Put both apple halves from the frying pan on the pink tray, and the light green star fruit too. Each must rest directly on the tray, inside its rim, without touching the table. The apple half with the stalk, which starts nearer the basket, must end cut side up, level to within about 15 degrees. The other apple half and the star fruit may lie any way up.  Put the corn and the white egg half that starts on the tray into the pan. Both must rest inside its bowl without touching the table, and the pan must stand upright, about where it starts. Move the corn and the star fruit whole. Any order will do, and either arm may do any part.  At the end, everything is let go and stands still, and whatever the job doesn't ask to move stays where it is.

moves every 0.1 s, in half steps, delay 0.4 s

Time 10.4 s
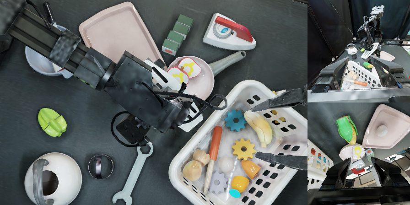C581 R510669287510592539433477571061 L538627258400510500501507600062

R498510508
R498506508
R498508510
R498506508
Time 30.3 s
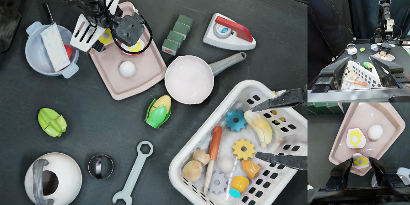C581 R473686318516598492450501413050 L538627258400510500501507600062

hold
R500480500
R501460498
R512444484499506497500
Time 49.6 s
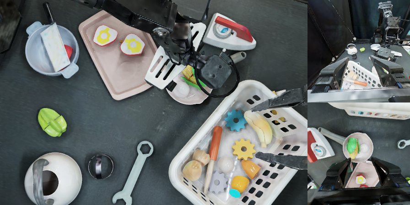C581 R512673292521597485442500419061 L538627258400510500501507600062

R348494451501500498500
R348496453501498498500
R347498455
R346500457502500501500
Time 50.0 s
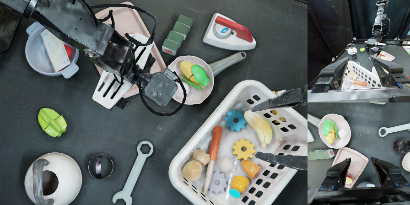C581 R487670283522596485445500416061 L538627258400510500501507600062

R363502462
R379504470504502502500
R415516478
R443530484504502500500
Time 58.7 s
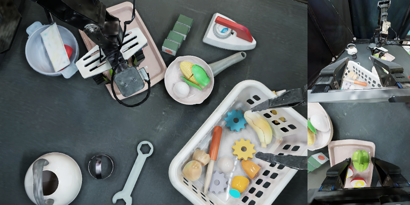C581 R481685296513597478413500450061 L538627258400510500501507600062

R483416508
R489436506
R498462504
R507476499
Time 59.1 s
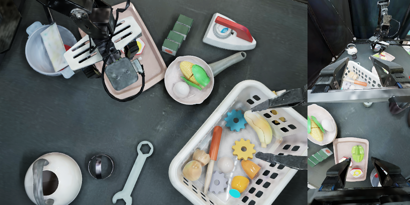C581 R478671297512597478413500450061 L538627258400510500501507600062

R512484499
R513486500
R512486497
R512488499
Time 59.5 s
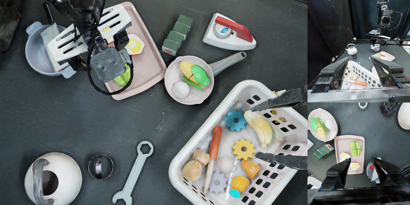C581 R474663298512597478413500451061 L538627258400510500501507600062

R509490500
R506494501
R504496500
R503498499
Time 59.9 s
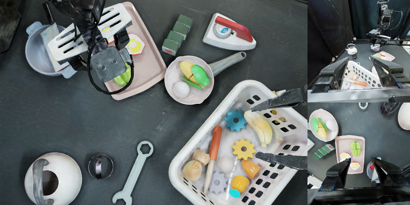C581 R475662298513597478413500450061 L538627258400510500501507600062

hold
hold
hold
hold
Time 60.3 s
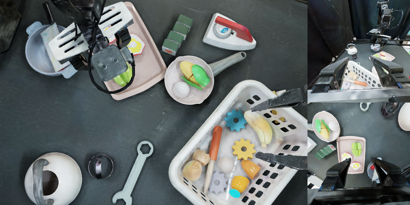C581 R476661298514596478413501450061 L538627258400510500501507600062

hold
hold
hold
hold
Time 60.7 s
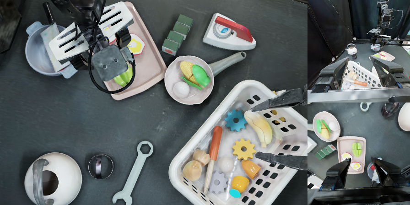C581 R476661298514596478413501450061 L538627258400510500501507600062

hold
hold
hold
hold
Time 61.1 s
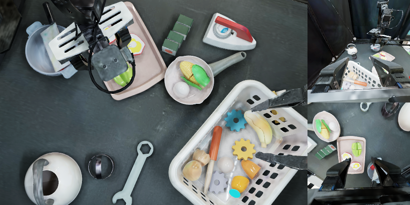C581 R476661298514596478413501450061 L538627258400510500501507600062

hold
hold
hold
hold
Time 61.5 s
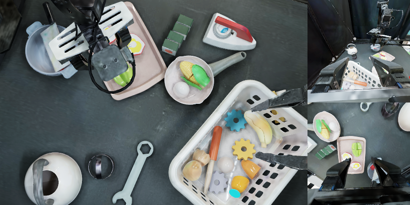C581 R476661298514596478413501450061 L538627258400510500501507600062

done
